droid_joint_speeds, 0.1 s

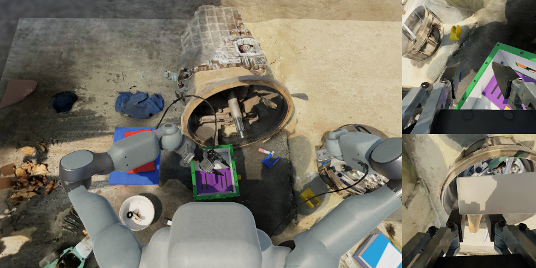R joints 63 47 -153 95 27 -19 -35, 387 -572 307, 1 -44 -90, 99 11 -5, 26. L joints -4 -53 69 -86 -13 -27 41, 369 -69 290, -25 -75 -61, -63 61 -49, 45. Camera 7 17 1583, 38 1 -93, 2 -100 -1

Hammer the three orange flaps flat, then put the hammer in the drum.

[0.04, -0.14, -0.04, -0.05, -0.21, 0.15, 0.03, 1.00, 0.00, 0.00, 0.00, 0.00, 0.00, 0.00, 0.00, 0.55]
